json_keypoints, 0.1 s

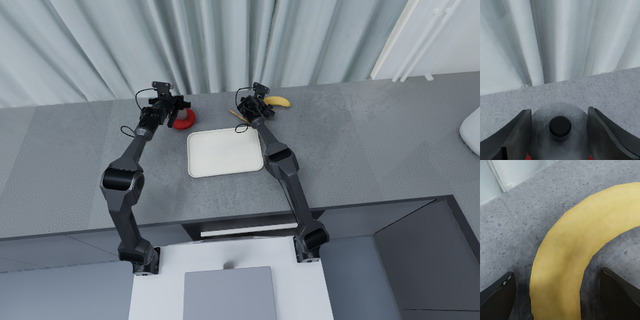R 611 -194 20, 61 -36 -71, -56 -83 -6, 67. L 574 169 145, 84 -18 -51, -21 -98 0, 44. Camera -178 -44 917, 50 -3 -87, -7 -100 -1
{"right": {"points": [537.8, -151.1, 105.0, 635.1, -158.3, 22.8, 586.8, -230.0, 17.6]}, "left": {"points": [473.9, 190.0, 206.6, 567.8, 137.2, 144.8, 581.2, 200.1, 144.9]}}

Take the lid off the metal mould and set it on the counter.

{"right": {"points": [539.2, -150.5, 104.4, 636.8, -156.3, 22.5, 589.1, -227.8, 16.2]}, "left": {"points": [474.1, 190.3, 207.6, 568.7, 137.5, 146.9, 582.0, 200.0, 146.8]}}
